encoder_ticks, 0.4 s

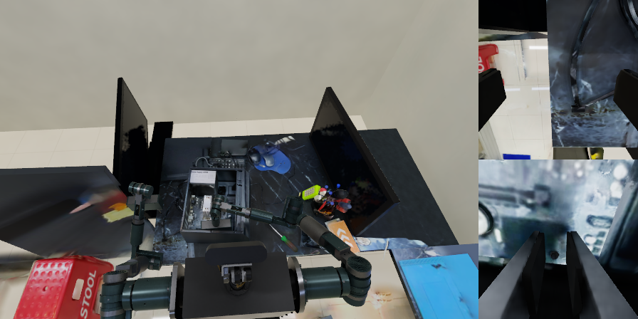R joints -35 112 14 -56 50 90 71, 323 94 33, -2 3 -100, 4 -100 -4, 15. L joints -110 -87 102 -116 -9 133 -17, 433 425 136, 3 -1 -100, 1 -100 1, 80. Camera -122 2 1393, 56 -3 -83, -6 -100 0
1653,3317,2206,1413,2618,3076,2851,15,794,1055,3207,730,1944,3556,1855,80

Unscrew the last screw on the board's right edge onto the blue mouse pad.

1644,3312,2214,1400,2602,3080,2968,13,794,1055,3207,730,1944,3556,1855,80
